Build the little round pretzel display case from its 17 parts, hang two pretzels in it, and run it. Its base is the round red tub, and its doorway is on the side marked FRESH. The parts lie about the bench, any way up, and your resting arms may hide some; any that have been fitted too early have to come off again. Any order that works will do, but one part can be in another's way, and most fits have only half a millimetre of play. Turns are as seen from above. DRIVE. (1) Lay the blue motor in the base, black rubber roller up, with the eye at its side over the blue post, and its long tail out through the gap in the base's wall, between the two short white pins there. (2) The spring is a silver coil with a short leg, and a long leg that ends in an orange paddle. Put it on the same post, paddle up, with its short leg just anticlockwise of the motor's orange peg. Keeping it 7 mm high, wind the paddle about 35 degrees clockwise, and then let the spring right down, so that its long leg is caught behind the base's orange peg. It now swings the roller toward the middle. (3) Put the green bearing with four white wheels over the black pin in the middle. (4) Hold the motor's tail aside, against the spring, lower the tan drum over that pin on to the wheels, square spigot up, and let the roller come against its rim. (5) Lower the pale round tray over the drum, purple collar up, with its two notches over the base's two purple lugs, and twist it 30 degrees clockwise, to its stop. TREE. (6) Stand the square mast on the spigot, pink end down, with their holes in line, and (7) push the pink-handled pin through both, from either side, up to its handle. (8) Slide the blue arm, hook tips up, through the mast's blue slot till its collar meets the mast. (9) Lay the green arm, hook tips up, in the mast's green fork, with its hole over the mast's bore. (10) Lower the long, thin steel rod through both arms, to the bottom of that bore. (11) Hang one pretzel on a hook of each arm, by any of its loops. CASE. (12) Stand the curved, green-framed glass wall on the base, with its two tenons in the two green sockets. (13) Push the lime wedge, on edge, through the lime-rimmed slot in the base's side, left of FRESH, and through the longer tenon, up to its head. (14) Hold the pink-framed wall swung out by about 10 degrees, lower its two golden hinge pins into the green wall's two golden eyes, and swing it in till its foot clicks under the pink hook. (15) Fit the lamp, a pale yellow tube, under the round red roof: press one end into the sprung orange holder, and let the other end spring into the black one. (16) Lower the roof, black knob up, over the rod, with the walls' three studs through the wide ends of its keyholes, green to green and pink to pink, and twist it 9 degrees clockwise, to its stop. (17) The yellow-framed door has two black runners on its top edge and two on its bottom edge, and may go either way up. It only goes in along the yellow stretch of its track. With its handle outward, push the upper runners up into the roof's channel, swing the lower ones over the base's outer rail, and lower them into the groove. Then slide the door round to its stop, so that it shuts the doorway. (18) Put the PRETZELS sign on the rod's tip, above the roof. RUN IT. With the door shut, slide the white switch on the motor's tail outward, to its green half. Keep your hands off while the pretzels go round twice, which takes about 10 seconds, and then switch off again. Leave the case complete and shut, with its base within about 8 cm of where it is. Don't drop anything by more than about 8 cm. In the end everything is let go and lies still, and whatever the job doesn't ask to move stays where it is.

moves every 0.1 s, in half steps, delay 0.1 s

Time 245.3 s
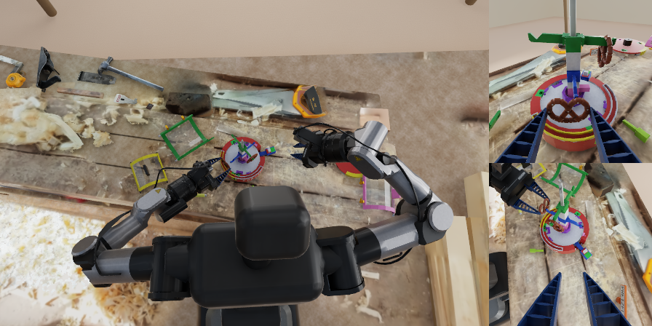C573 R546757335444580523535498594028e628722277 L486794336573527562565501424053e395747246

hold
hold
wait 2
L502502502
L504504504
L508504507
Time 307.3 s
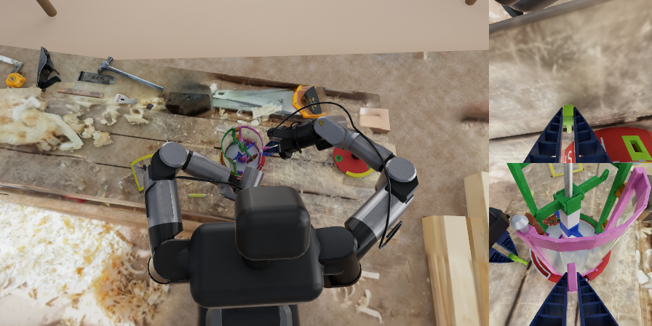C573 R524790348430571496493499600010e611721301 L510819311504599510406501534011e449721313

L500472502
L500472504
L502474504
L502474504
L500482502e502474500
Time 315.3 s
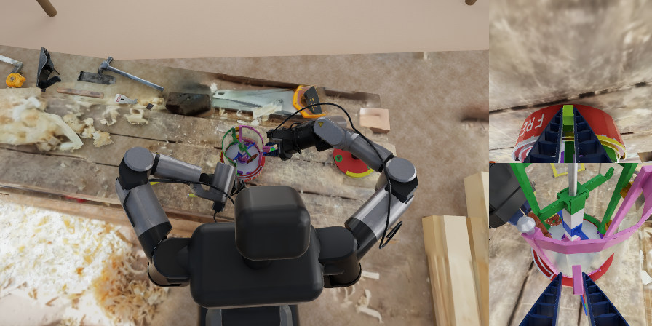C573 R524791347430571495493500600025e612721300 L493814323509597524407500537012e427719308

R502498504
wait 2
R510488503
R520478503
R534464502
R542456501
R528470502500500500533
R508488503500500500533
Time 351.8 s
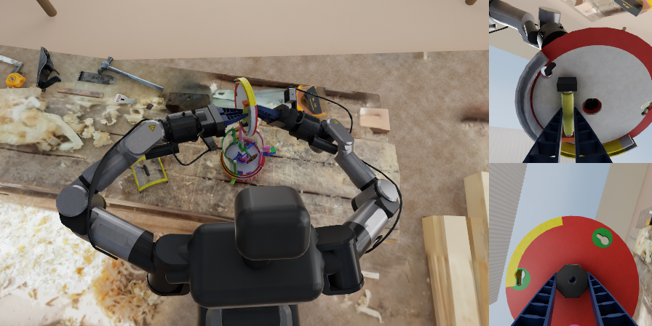C573 R507728362409464521470592526037e607749292 L506723354593520530464542584014e398710281

L500502500500500500514
R500498498 L502504498
hold
hold
hold
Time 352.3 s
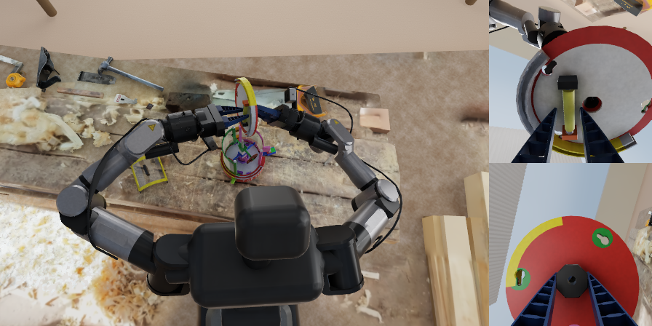C573 R508728362409465521470592526037e607749292 L505723354593520530464542584029e398710281

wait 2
L492498497
L484496495
L480494495
L482494495
L490496497
L490496497
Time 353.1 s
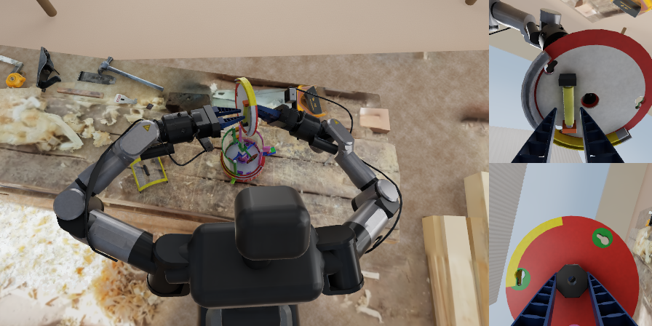C573 R508728362409464521470592526037e607749292 L502723353593520529465542584029e396710279

L488496497
L488496497
L490496497
L490496497
L490496497
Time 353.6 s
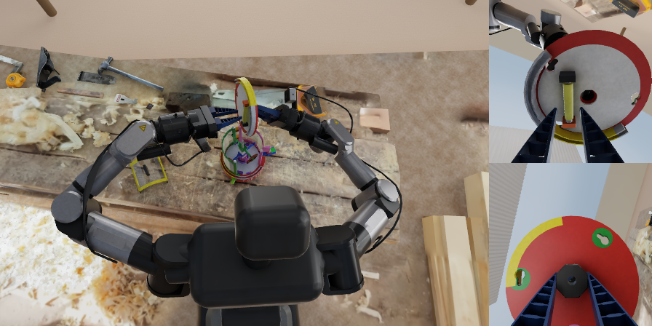C573 R508728362409464521470592526037e607749292 L500722352593520529465542584029e395710277

L490496497e496510494
L490496497e496512494
L492496497
L494496498
L492496497
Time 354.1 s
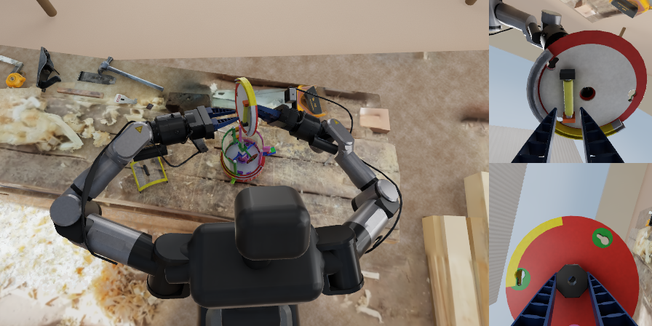C573 R508728362409464521470592526037e607749292 L498722352593520529465542584029e394711276

L492496497
L492496497
L492496497
L492496497
L494496500
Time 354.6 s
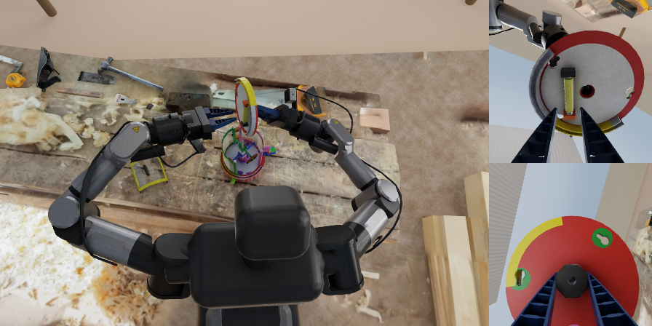C573 R508728362409464521470592526037e607749292 L496721351593520529465542584029e394711274

L498496500
hold
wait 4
L498502500498500500500e500498500
L496514502494500504500e500498500
L490534501487498507500e500498500
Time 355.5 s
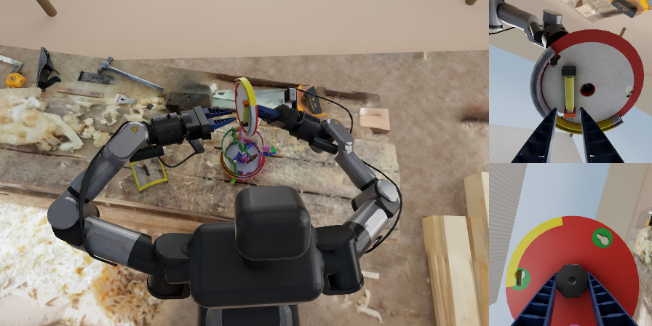C573 R508728362409464521470592526037e607749292 L496721351593521529465543583029e394710274

L484552501483498511500e500498500
L476570498479498517500e500498500
L468582498472494520500e500496500
L460592497468492522500e500496500
L448602496466490526500e500496500
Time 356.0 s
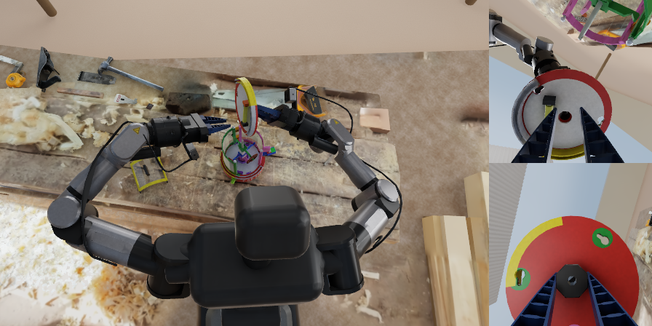C573 R508728362409464521470592526037e607749292 L490737351589538526456553572029e394709274

L436610495462486527500e500496500
L424614493460482531500e500494500
L413616488460478533500e500494500
L401612485459474535500e500494498
L389610480459470537500e500494498
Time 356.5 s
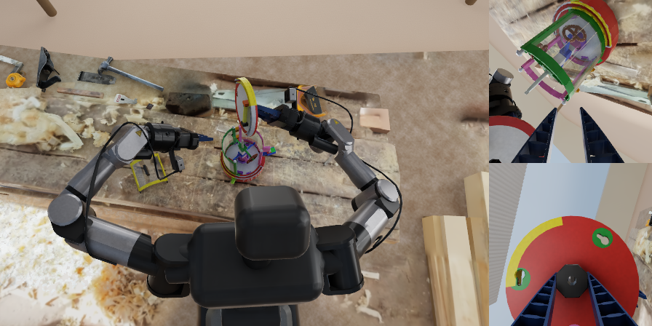C573 R508728362409464521470592526037e607749292 L471765349570568520431559542029e394708274

L379602477461468537500e500494498
L373592475463466539500e500494498
L370580473467464540500e500496498
L372566471471464538500e498496496
L374556467475464536500e498494496
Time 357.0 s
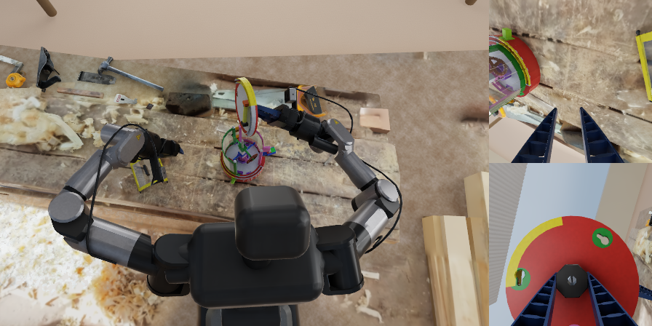C573 R508728362409464521470592526037e607749292 L440789343537592510407538499029e394707273

L382544467479466535500e498494496
L392534468484468533500e500496498
L408524473486472527500e500498498
L425516477488478521500e500498500
L445510484493484518500e500498500
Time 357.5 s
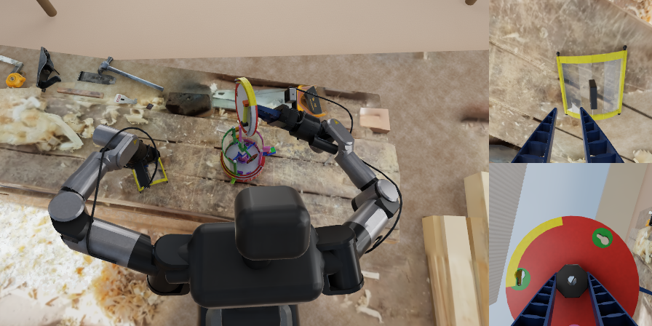C573 R508728362409464521470592526037e607749292 L413798335509600502406509467029e394706273

L467506488495492512500e500498500
L486502495e500500498
L494502498
hold
hold
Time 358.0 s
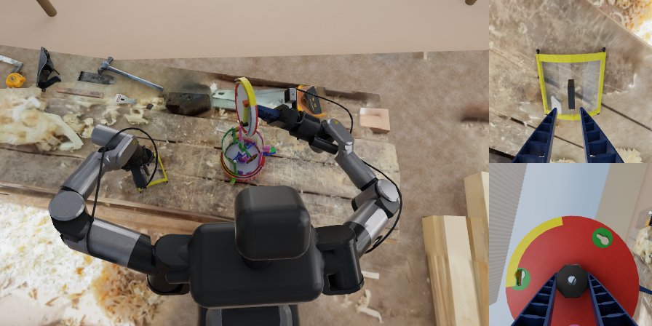C573 R508728362409464521470592526037e607749292 L407799334502600499408501462029e394706273

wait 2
R496506496509504487490
R495512492516508473490
R495512486518508467490
R495514486518506467490
R493514485519504465490
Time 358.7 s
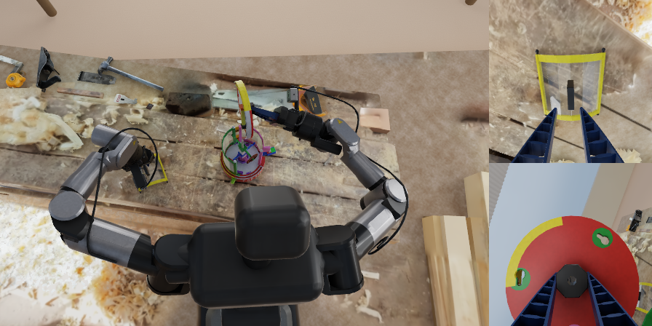C573 R507730361405479523488592537037e612742291 L407799333502600499408501462029e394706273

R493514485519504465490
R493512485518502467490
R495516486518500467490
R495514488521500465490
R495514490521498465490
